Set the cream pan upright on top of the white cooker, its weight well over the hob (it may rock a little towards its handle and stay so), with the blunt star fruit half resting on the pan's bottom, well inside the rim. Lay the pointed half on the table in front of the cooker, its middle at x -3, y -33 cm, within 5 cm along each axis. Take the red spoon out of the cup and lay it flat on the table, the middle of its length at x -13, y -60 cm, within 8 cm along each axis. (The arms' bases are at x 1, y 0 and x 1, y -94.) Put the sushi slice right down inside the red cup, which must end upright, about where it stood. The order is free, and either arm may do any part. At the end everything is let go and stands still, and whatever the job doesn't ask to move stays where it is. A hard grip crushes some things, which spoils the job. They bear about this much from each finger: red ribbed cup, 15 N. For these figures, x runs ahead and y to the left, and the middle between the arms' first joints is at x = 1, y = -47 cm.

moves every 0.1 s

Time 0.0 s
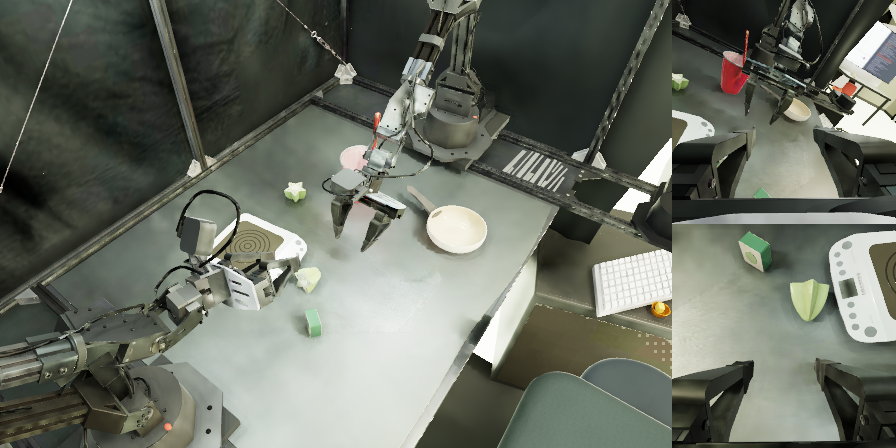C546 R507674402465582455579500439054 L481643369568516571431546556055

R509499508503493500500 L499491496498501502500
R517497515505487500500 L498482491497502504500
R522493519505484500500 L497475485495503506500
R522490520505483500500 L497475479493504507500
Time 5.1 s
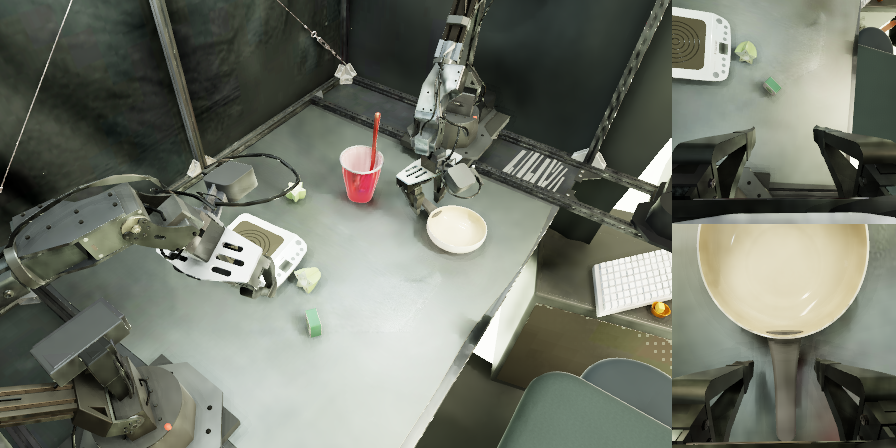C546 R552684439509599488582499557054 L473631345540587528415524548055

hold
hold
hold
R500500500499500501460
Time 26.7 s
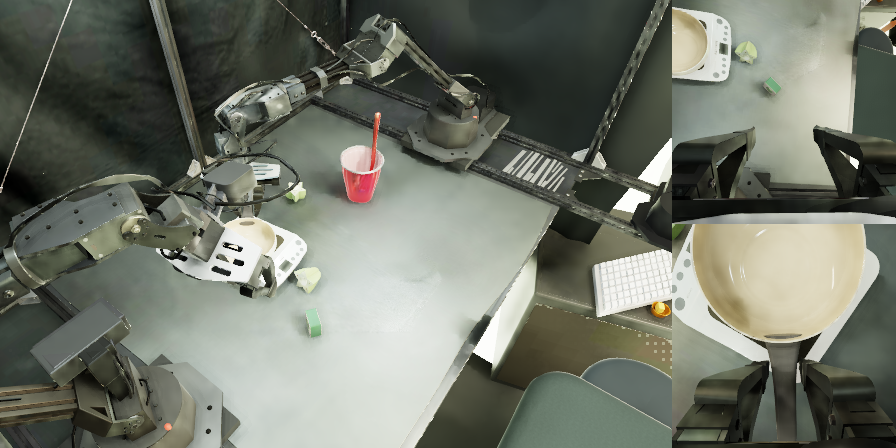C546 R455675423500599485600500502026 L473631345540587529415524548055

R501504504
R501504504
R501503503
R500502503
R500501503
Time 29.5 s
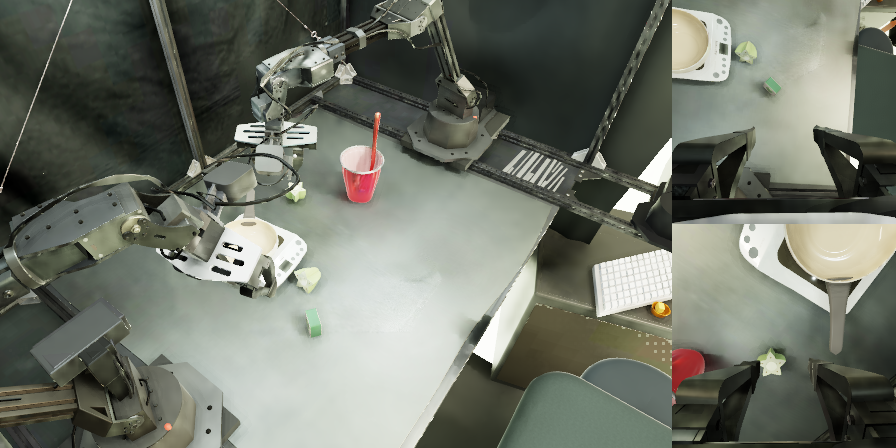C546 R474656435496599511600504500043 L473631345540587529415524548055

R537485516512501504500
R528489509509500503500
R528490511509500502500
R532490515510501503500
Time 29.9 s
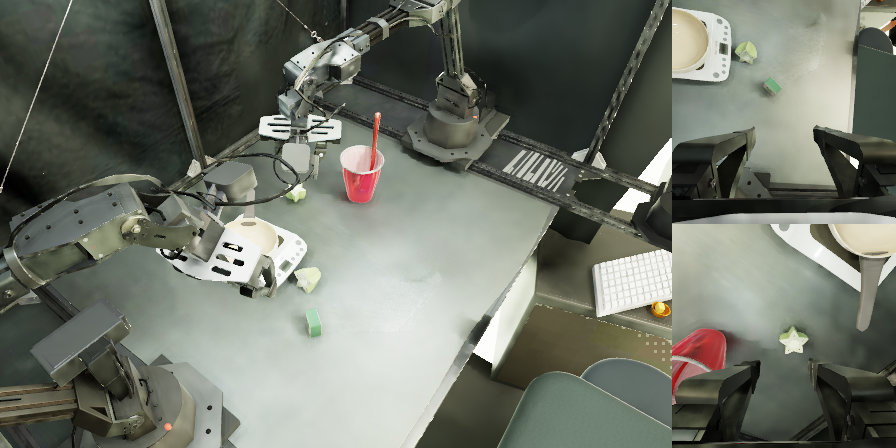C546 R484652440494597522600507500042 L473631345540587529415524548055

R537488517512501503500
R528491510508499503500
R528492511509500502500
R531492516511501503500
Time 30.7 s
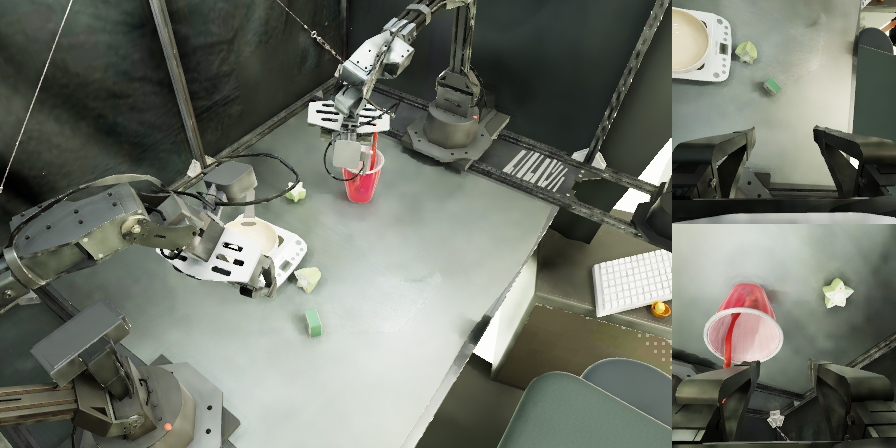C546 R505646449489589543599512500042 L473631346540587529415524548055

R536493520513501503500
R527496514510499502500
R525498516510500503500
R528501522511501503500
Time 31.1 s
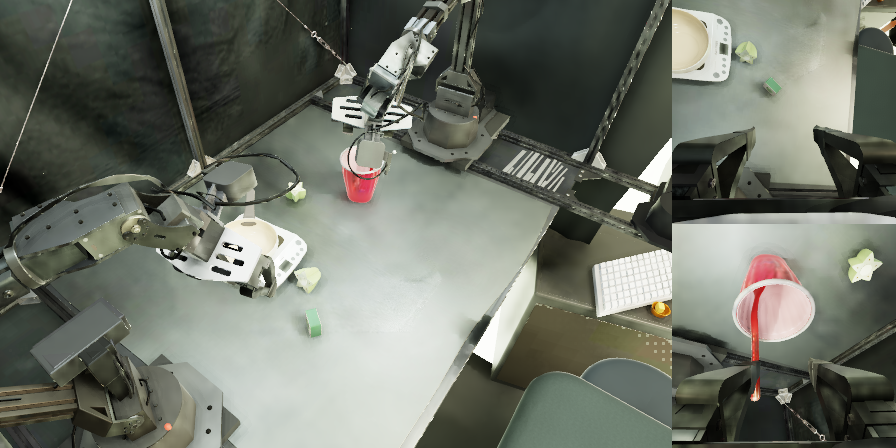C546 R516644455487584553599515501042 L473631346540587529415524548055

R530502525512501503500
R523502518510499502500
R511508517507500502500
R503513516505500501500
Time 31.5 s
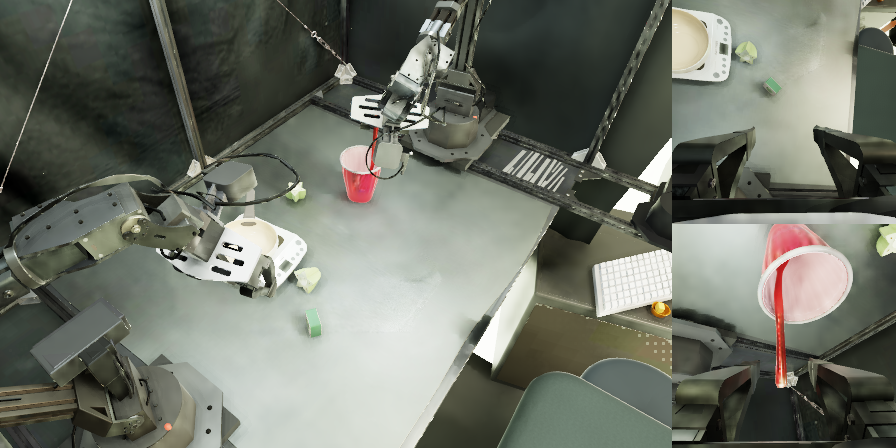C546 R523646461486578561599516502042 L473631346540587529415524548055

R499515516504500501500
R498514514504500501500
R498511513503501501500
R498509511
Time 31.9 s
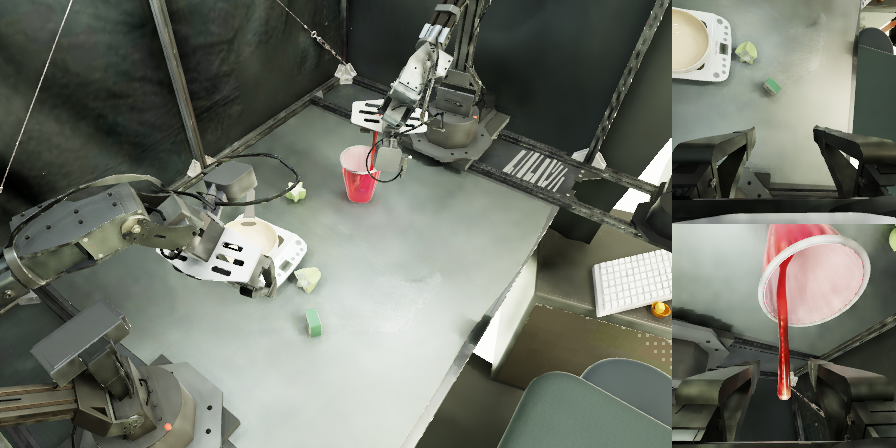C546 R523650464485577562599516503042 L473631346540587529415524548055

R499508510
R498508509503501501500
R498508509503501501500
R498508509503500501500
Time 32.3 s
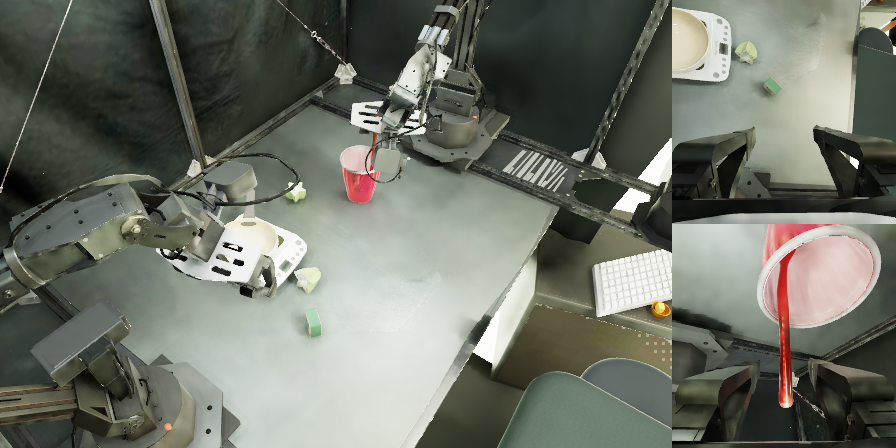C546 R523652467485577562599517503042 L473631345540587529415524548055

R498506507
R499504505
R499503504
R499502504
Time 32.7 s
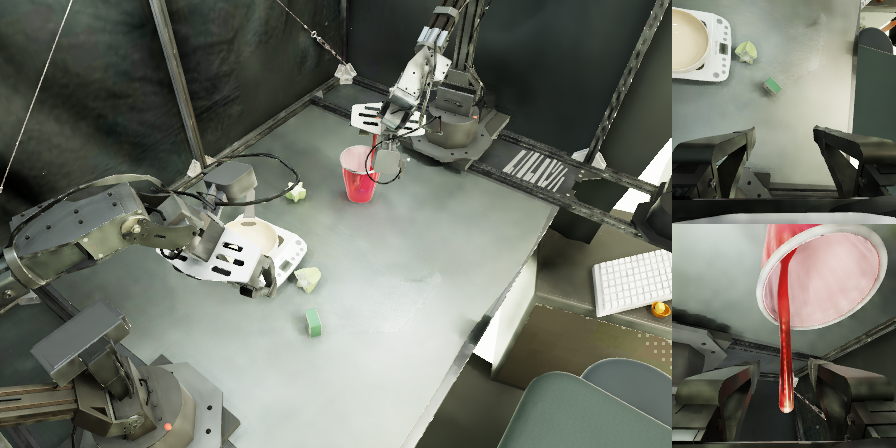C546 R523653467485576563599517504042 L473631345540587529415524548055

R499501504
R498501503
R499501502
R500501502
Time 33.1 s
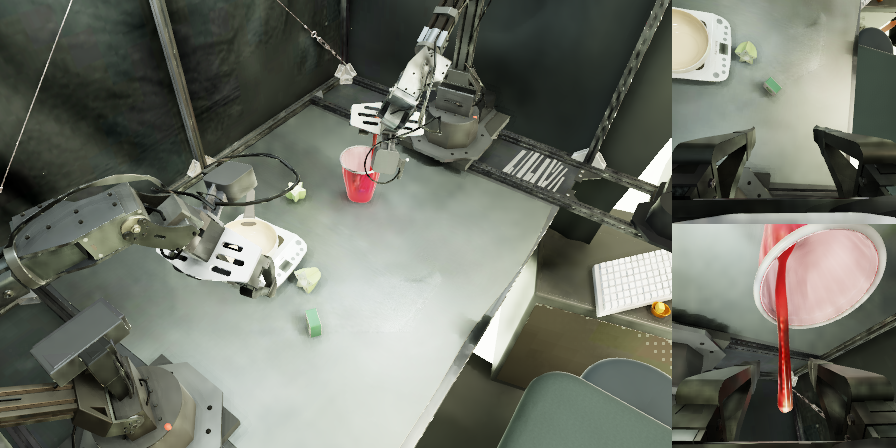C546 R523653468484576563598518503042 L473631345540587529415524548055

R500501502
R500502501
hold
hold
hold
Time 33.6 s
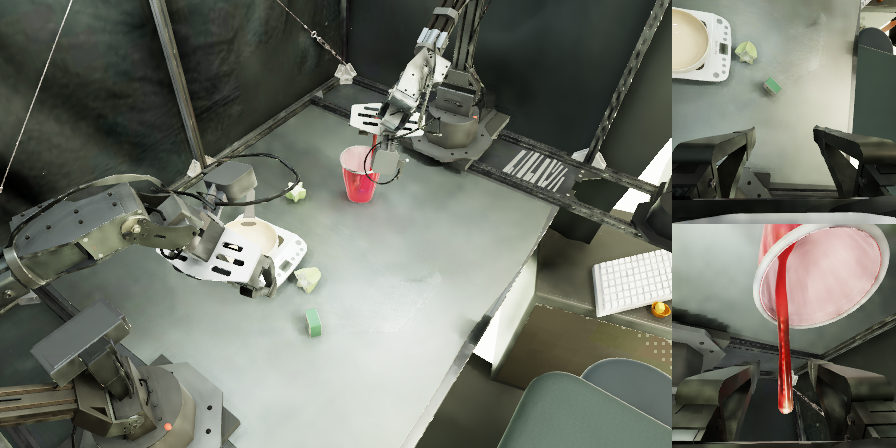C546 R523653468484575564598518503042 L473631345540587529415524548055

hold
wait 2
R500500500500500500460
R500499500500500500460
R500500500500500500472
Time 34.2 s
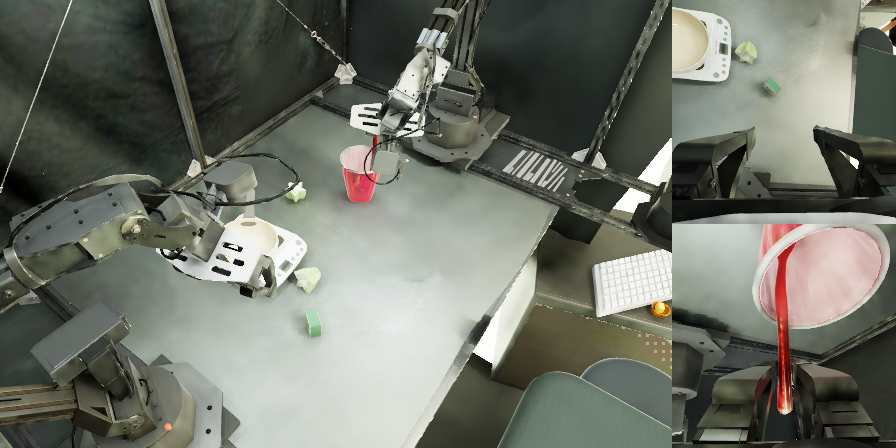C546 R523653468485575564598517503010 L473631345540587529415524548055

R500500500500500500490
R500500500500500500491
R499500500500500500491
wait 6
R501483500
R500466502
R500448502
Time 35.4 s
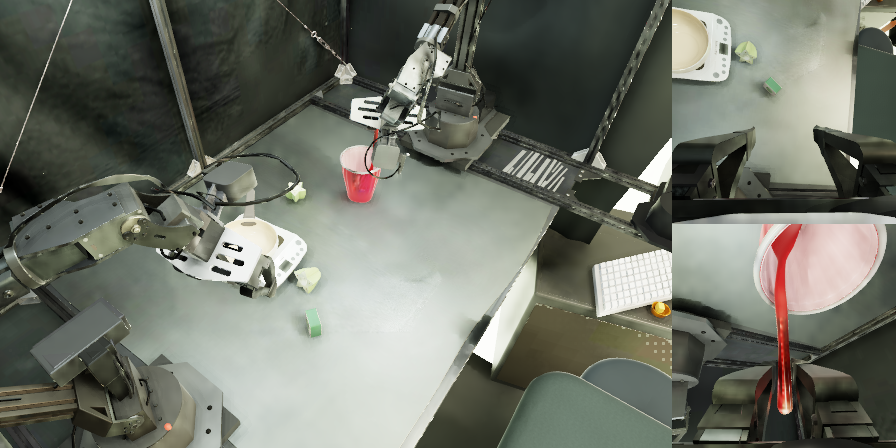C546 R523647469486574566599516503010 L473631345540587529415524548055

R499437502
R500432503
R500431503498501502491
R508455489493500501491
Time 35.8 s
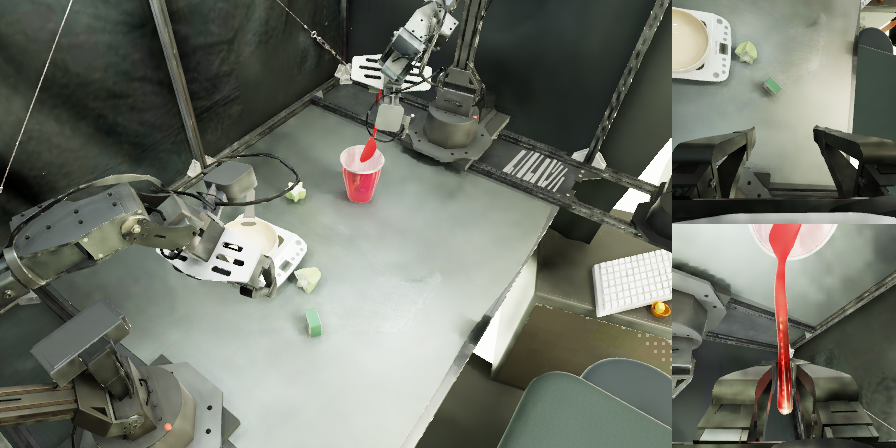C546 R523626470486575565599516502010 L473631345540587529415524548055

R516479475487499499491
R517493472487497498491
R519502469486496498491
R520509467484497497491
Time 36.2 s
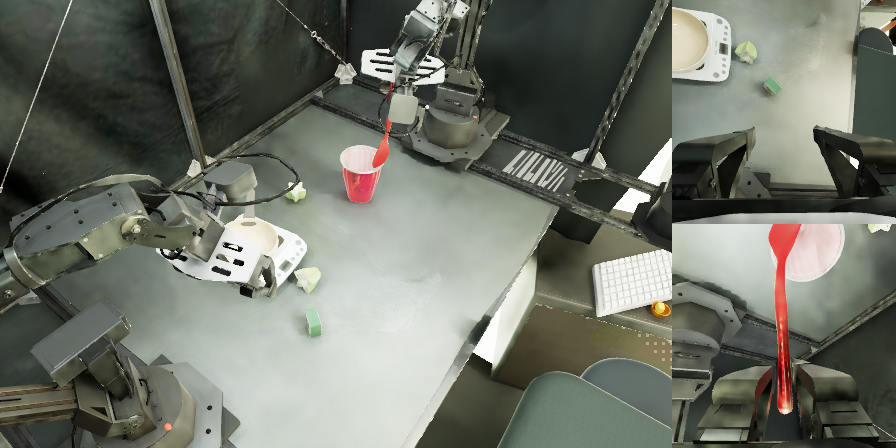C546 R528625461488583555599513502010 L473631345540587529415524548055

R518509468484497497491
R519511468483497497491
R520514467483497497491
R520513470484497497491
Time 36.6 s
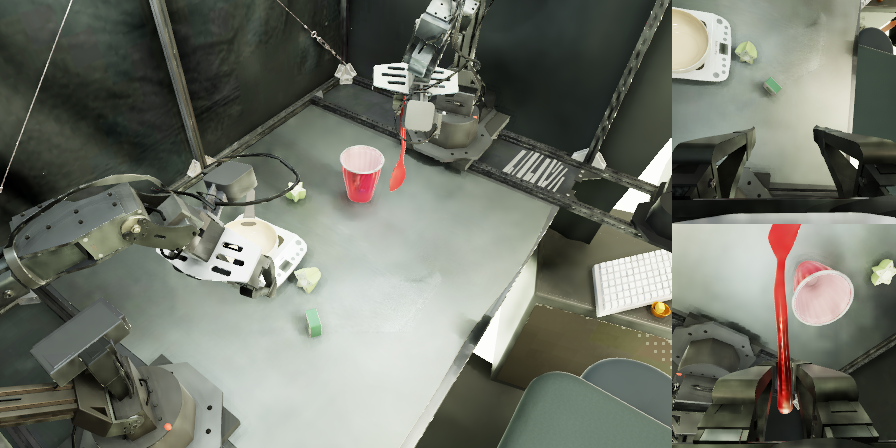C546 R534631450490592538600510502010 L473631345540587529415524548055

R520518471485497497491
R520521472484497497491
R518520474485497497491
R517523476484497496491
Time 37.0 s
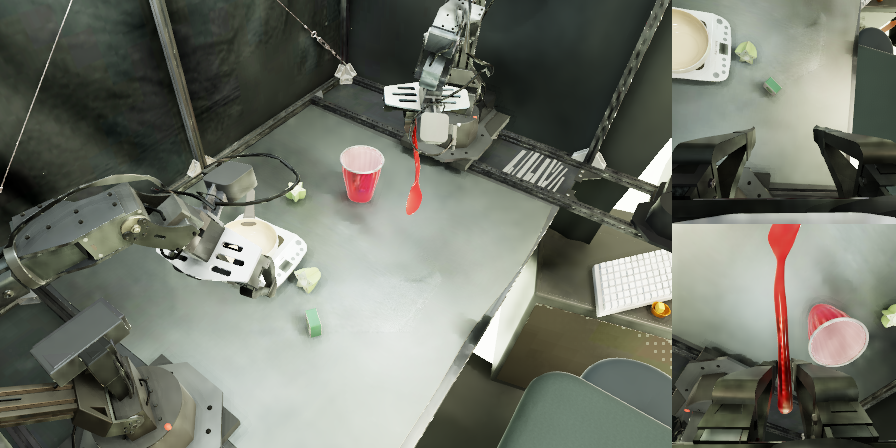C546 R540639441493597522600506504010 L473631345540587529415524548055

R517527477484497496491
R516525479485497496491
R514527481484497496491
R513531483483496496491
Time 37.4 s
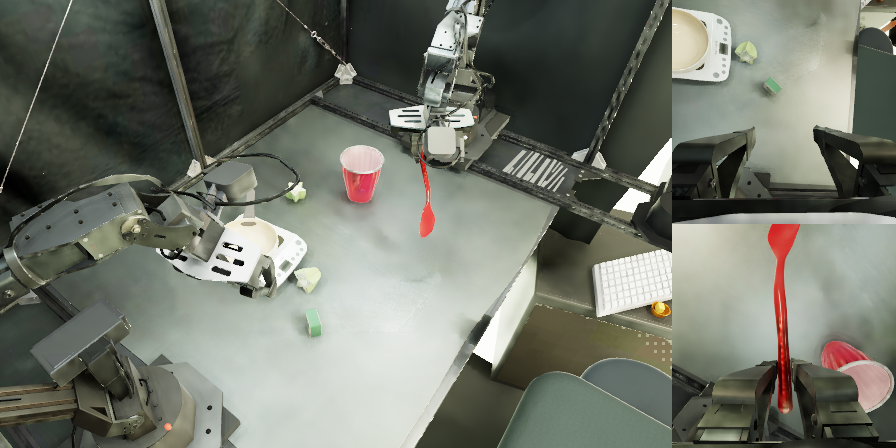C546 R544650435498600505600502506010 L473631345540587529415524548055

R511529485484497497491
R508531489485498496491
R506534491484498496491
R505531492485498497491
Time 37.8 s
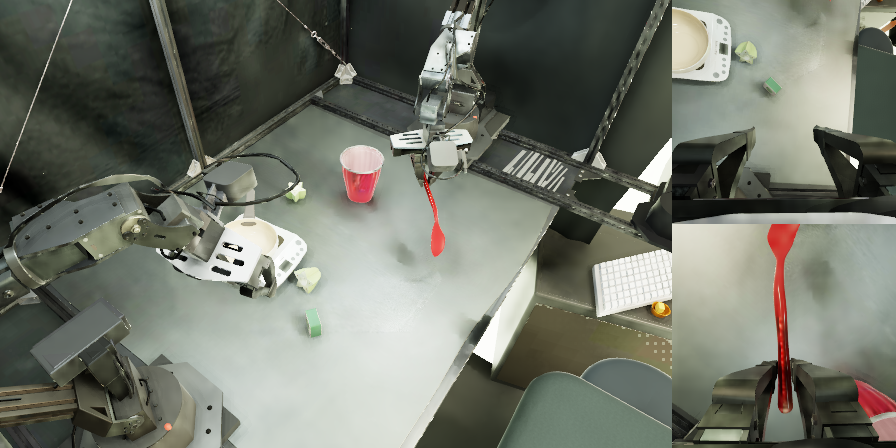C546 R547662431503599488599499510010 L473631345540587529415524548055

R504532494484499496491
R502533494484499496491
R500531496485500496491
R501529497490501497491
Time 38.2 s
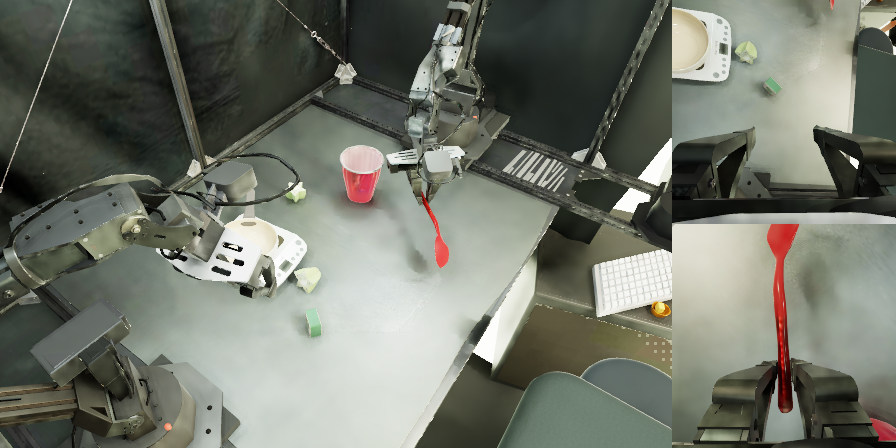C546 R547674430508595471599497515010 L473631345540587529415524548055

R501524498494502498491
R502520499496501499491
R502517499
R500514500
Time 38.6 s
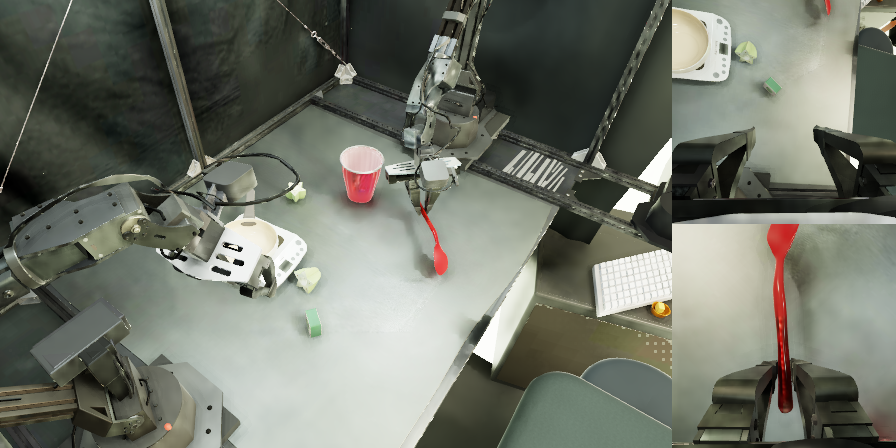C546 R548681429509594467599496515010 L473631345540587529415524548055

R501511500499501499491
R501510500
R500509500498501499491
R501509500
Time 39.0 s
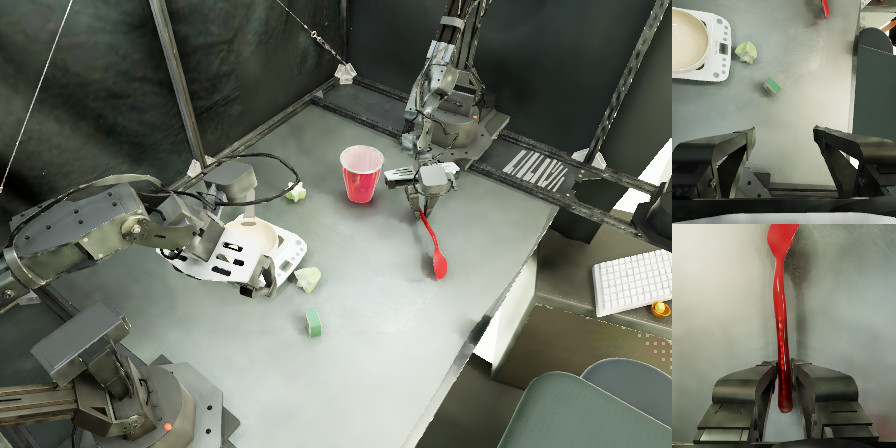C546 R548684429509593466599496515010 L473631345540587529415524548055

R501509500
R501506500
R501503501
hold
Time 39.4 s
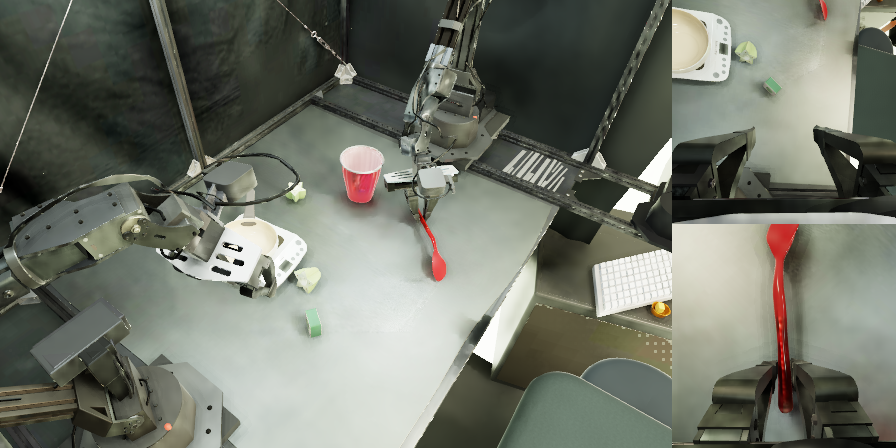C546 R548685429509593465599495514010 L473631345540587529415524548055

hold
R502501501
hold
hold
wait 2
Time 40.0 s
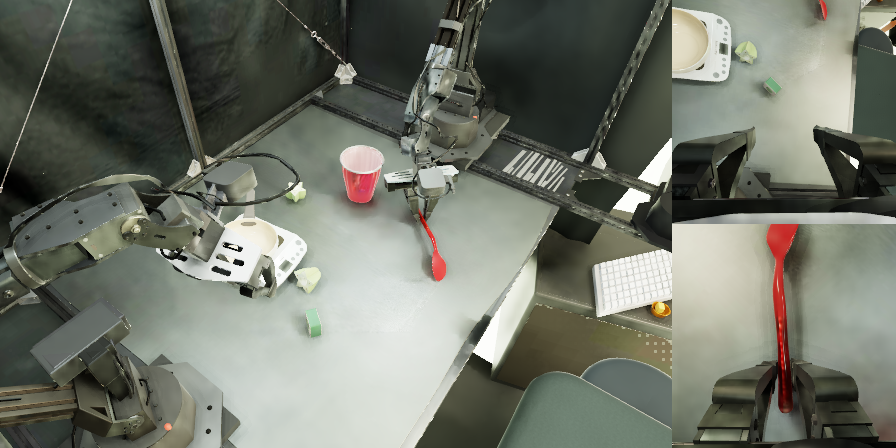C546 R548686429509593465599495514010 L473631345540587529415524548055

R500500500499500500521
R500500500499500500521
R500500500500500500515
hold
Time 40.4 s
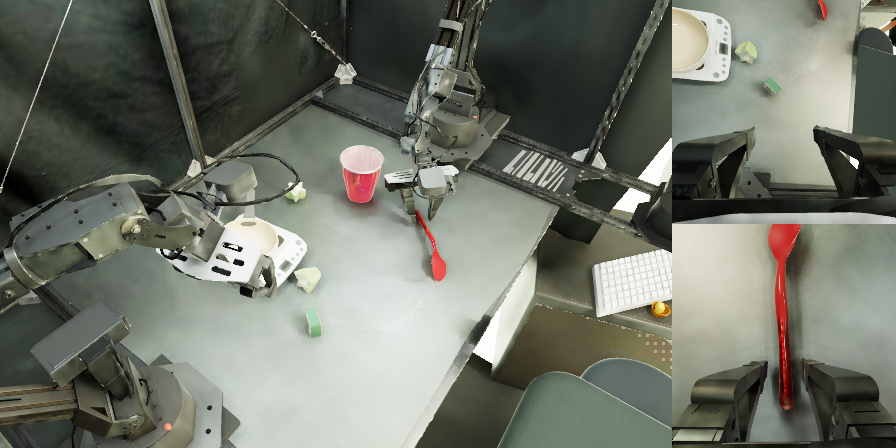C546 R548686429510593465599495514029 L473631345540587529415524548055

hold
hold
hold
R498482497
R495465495
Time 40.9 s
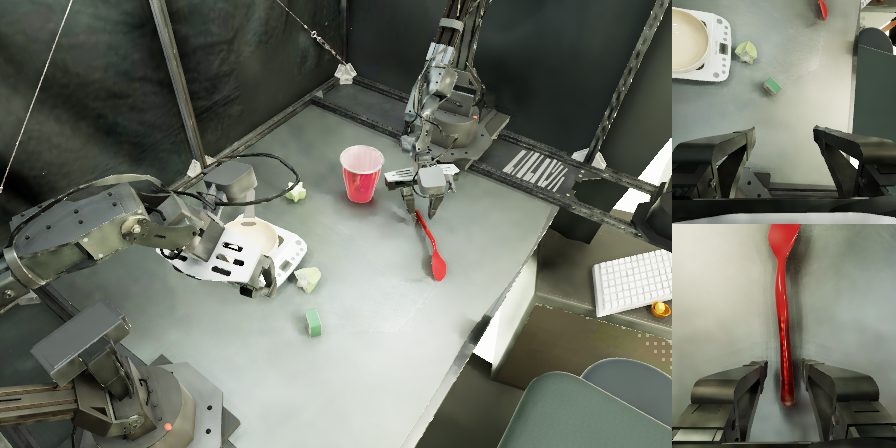C546 R548683430510593466599494513029 L473631345540587529415524548055

R486463485498499501517
R476470476497498502517
R470476471497498501509
R478485479
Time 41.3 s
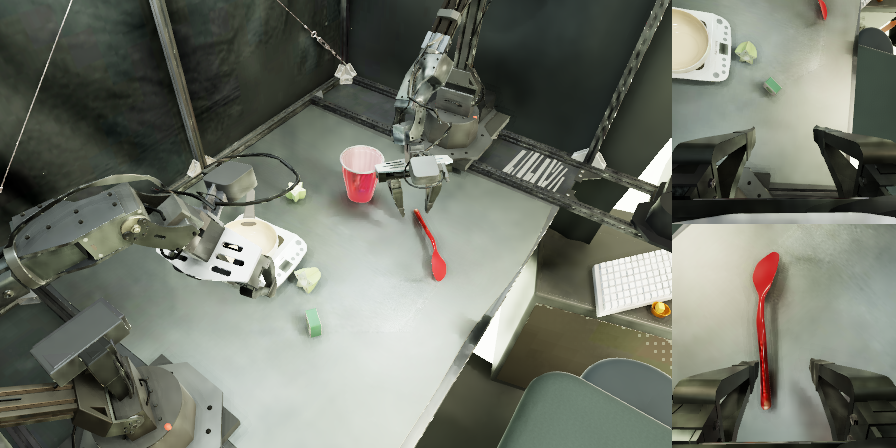C546 R541674423510593464599495515045 L473631345540587529415524548055

R478490478498499501500
R474491473497498502500
R469491469496498502500
R476492477497499501500
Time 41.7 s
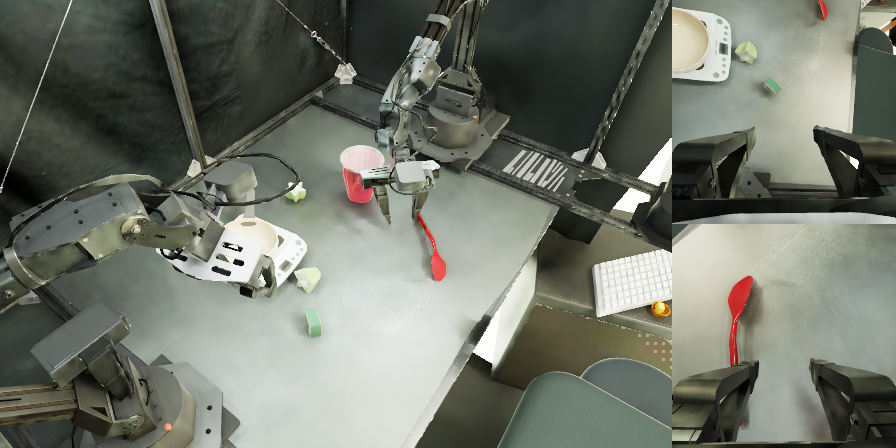C546 R533672415510592462599496516045 L473631345540587529415524548055

R476494476497499500500
R473494471497498501500
R469493468497498501500
R477493476497499501500
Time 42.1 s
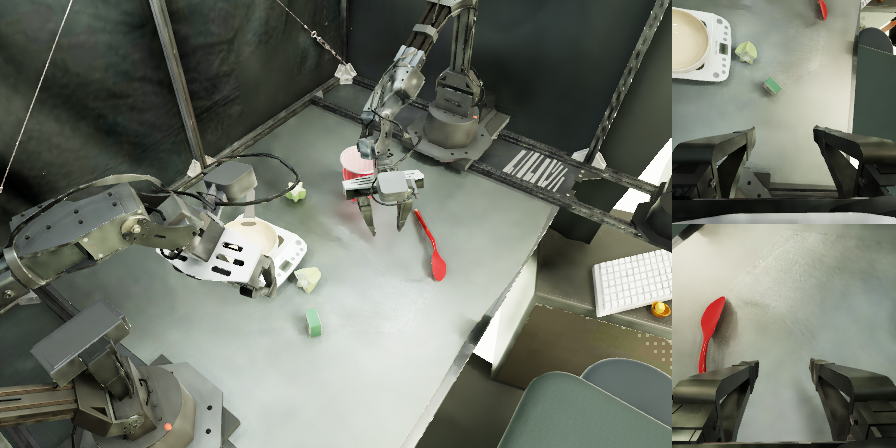C546 R525672407511591461598496518045 L473631345540587529415524548055

R476493476497499501500
R473493472497498501500
R469492467496498502500
R476492476496498502500
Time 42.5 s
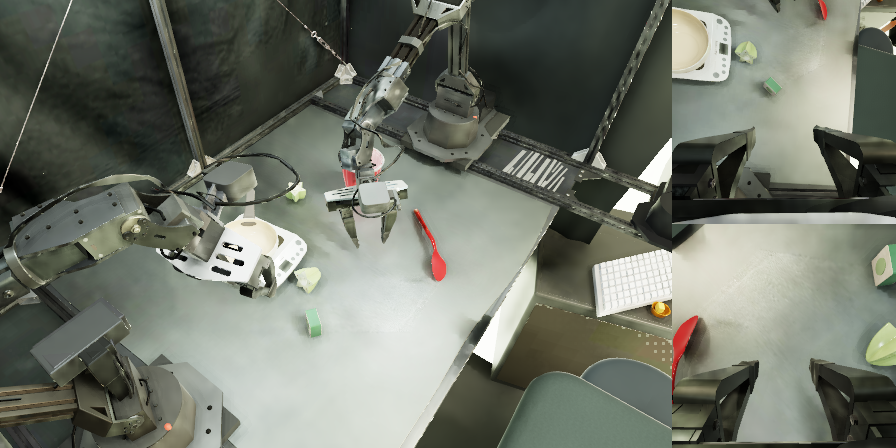C546 R516671399511591459598497519045 L473631345540587529415524548055

R477492476497498501500
R473491472497498501500
R469491468496498502500
R476491477496499502500
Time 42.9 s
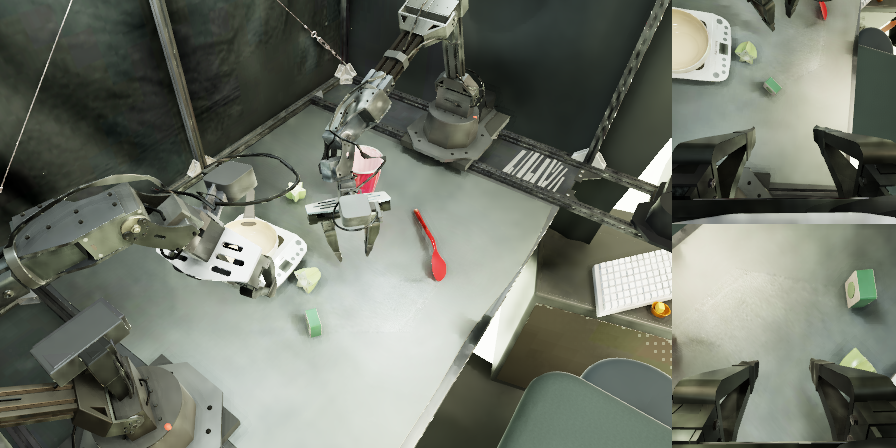C546 R508671390511590458598497521045 L473631345540587529415524548055

R477492476496499502500
R473490471496499502500
R469491467496498502500
R477491477497499501500
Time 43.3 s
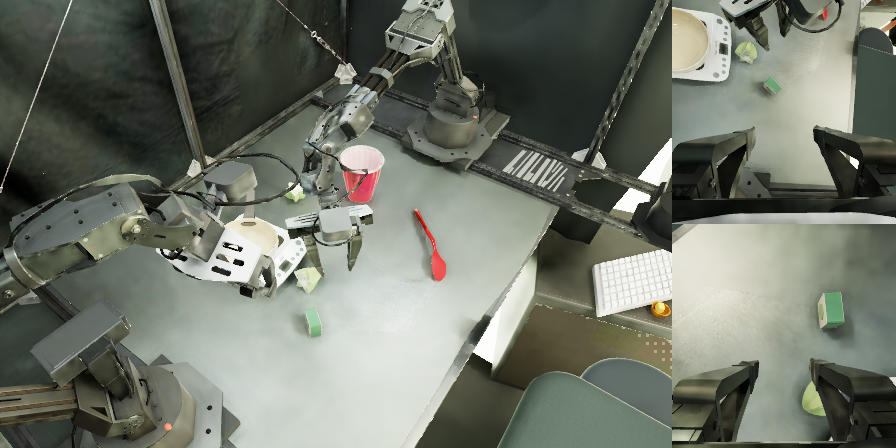C546 R500672382512589456597498523045 L473631345540587529415524548055

R478494476497499501500
R475494470496499502500
R475496468496499502500
R480493475496499502500
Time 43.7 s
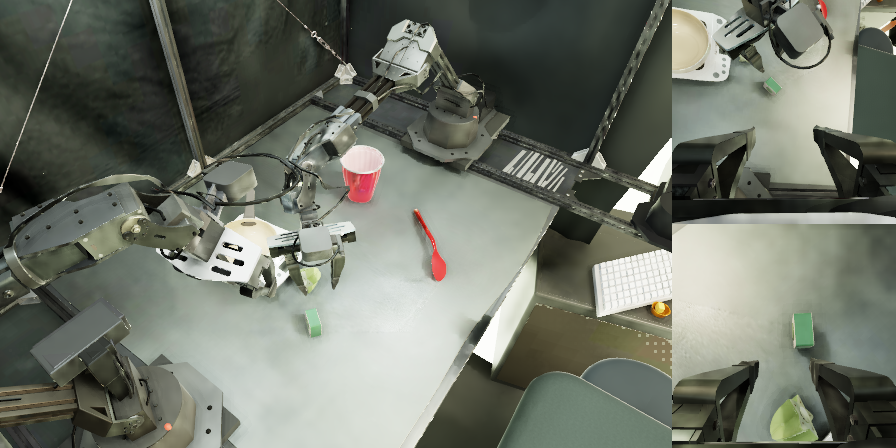C546 R493674373512588455597499524045 L473631345540587529415524548055

R489497480496499502500
R493500483497500502500
R497502484497500502500
R498499485497499502500
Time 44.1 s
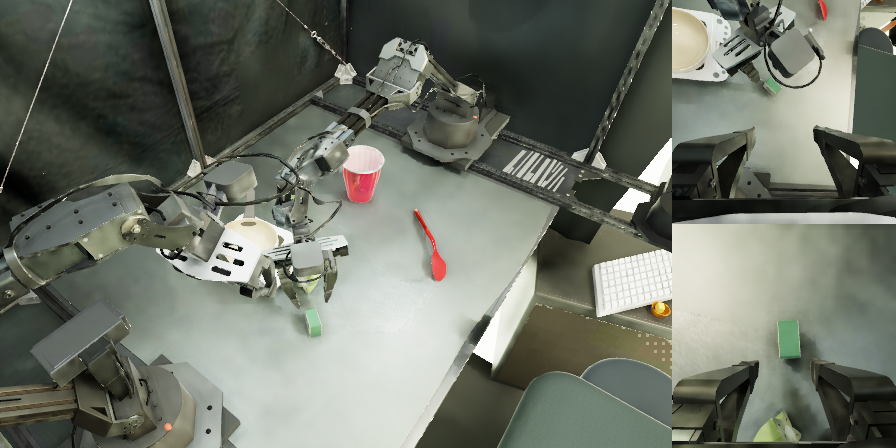C546 R490679370512588455597499524045 L473631345540587529415524548055

R500496485497499502500
R502495486497499502500
R503492486497499502500
R502492486497499502500
